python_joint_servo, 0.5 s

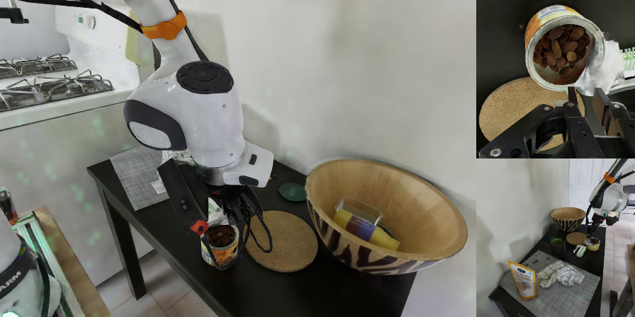R joints -15 -2 0 -160 53 167 -49, 388 -129 94, 26 11 -96, 27 94 18, 24. Camera 92 -423 513, 61 58 -54, 71 -70 5
arm.servo_j([-0.268, -0.036, 0.001, -2.794, 0.920, 2.921, -0.863])
arm.gripper.move(0.024)

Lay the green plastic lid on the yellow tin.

arm.servo_j([-0.267, 0.104, 0.025, -2.601, 0.398, 2.871, -0.144])
arm.gripper.move(0.067)
